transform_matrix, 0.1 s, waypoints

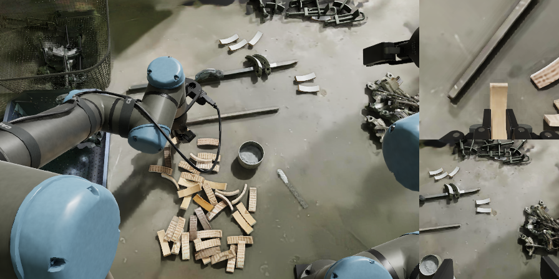R 372 -370 421, 48 -1 -88, 1 -100 2, 88. L 419 53 33, 0 -1 -100, -69 -72 0, 18. Camera -17 -29 950, 42 -1 -91, -4 -100 -1
right matrix: 0.879 0.007 0.476 0.372 0.013 -1.000 -0.011 -0.370 0.476 0.016 -0.879 0.421; gripper: 0.088
left matrix: 0.725 -0.689 0.004 0.419 -0.689 -0.725 -0.006 0.053 0.007 0.002 -1.000 0.033; gripper: 0.018

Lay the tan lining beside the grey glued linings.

left matrix: 0.727 -0.687 0.000 0.419 -0.687 -0.727 -0.006 0.053 0.004 0.004 -1.000 0.042; gripper: 0.000
